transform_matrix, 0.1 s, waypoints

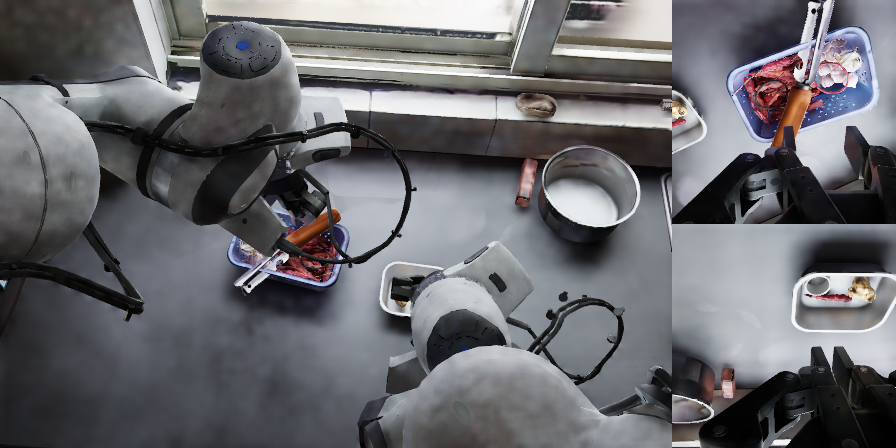R 400 -138 106, 56 -5 -83, 6 100 -1, 11. L 467 71 163, 11 -4 -99, 52 86 3, 41. Camera 3 -32 966, 48 4 -87, 8 -100 0
right matrix: -0.824 0.062 0.563 0.400 0.044 0.998 -0.046 -0.138 -0.565 -0.013 -0.825 0.106; gripper: 0.011
left matrix: -0.849 0.515 0.115 0.467 0.515 0.856 -0.038 0.071 -0.118 0.027 -0.993 0.163; gripper: 0.041

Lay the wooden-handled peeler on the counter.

right matrix: -0.817 0.069 0.573 0.407 0.055 0.998 -0.041 -0.134 -0.574 -0.002 -0.819 0.093
left matrix: -0.798 0.597 0.081 0.475 0.597 0.802 -0.021 0.061 -0.077 0.032 -0.996 0.142
